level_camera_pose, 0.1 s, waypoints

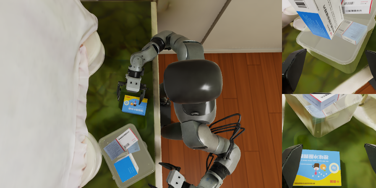R -50 812 155, -20 52 -83, -98 -12 16, 82. L 59 801 -136, -83 44 35, 50 30 81, 82. Camera 945, 0 98 22, 100 0 0
R488703289480552417402488516082 L515700216417544535550530581082

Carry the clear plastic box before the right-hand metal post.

R487703284480553418402485514082 L516702216418545535552534579082
